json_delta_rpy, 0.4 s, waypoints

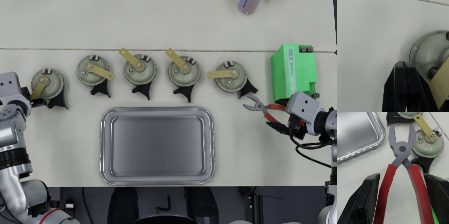R 280 -259 152, 33 66 -68, 89 -45 -1, 51. L 376 370 49, 66 16 -74, 20 -98 -3, 0. Camera 150 0 915, 18 -1 -98, -2 -100 1

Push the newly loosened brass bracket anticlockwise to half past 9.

{"right": {"position": {"x": 0.1, "y": 0.3, "z": -0.1}, "rotation": {"roll": 0.0, "pitch": -0.2, "yaw": 0.1}, "grip": 0.59}, "left": {"position": {"x": -23.6, "y": -47.5, "z": 12.0}, "rotation": {"roll": -0.9, "pitch": -3.0, "yaw": -2.4}}}
